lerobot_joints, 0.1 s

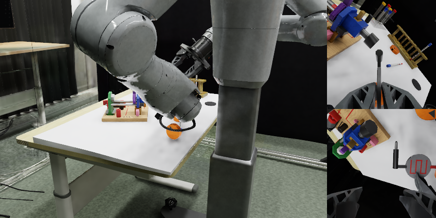R joints -138 -81 117 -134 156 12 -65, 243 -188 192, 54 55 -64, -84 31 -45, 50. L joints 55 -52 22 -101 -77 -32 12, 233 -106 97, 47 -82 -31, -54 -55 64, 4. Camera -139 736 389, 41 -85 -32, -90 -43 0
{"right_j1.pos": -138.4, "right_j2.pos": -80.7, "right_j3.pos": 117.4, "right_j4.pos": -134.5, "right_j5.pos": 156.3, "right_j6.pos": 11.8, "right_j7.pos": -64.9, "right_grip.pos": 63, "left_j1.pos": 54.7, "left_j2.pos": -52.3, "left_j3.pos": 21.6, "left_j4.pos": -101.2, "left_j5.pos": -77.1, "left_j6.pos": -32.0, "left_j7.pos": 11.6, "left_grip.pos": 6}

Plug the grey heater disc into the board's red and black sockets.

{"right_j1.pos": -138.4, "right_j2.pos": -80.7, "right_j3.pos": 117.4, "right_j4.pos": -134.5, "right_j5.pos": 156.3, "right_j6.pos": 11.8, "right_j7.pos": -64.9, "right_grip.pos": 64, "left_j1.pos": 48.7, "left_j2.pos": -51.1, "left_j3.pos": 21.6, "left_j4.pos": -105.9, "left_j5.pos": -76.8, "left_j6.pos": -22.5, "left_j7.pos": 16.7, "left_grip.pos": 0}
